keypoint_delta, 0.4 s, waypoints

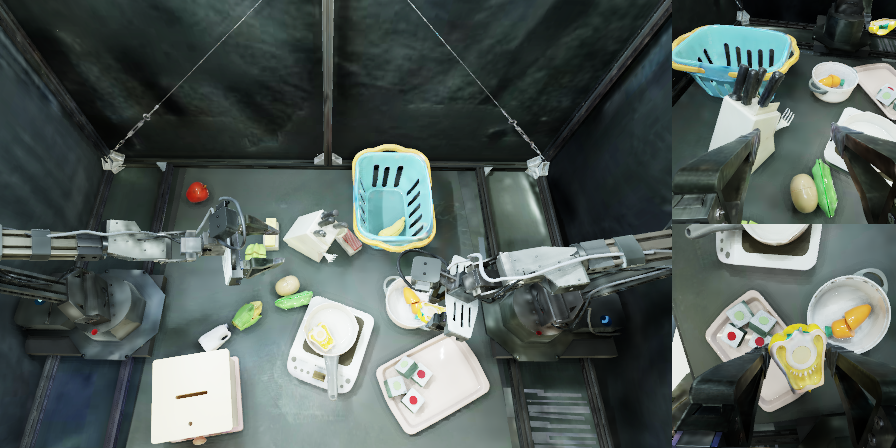R 203 818 218, -39 92 -6, 22 16 96, 44. L -105 805 351, 93 33 17, 21 -7 -98, 60. Camera 1002, 2 89 45, 100 -2 0

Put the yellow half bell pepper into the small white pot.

R469573532525515555502496471
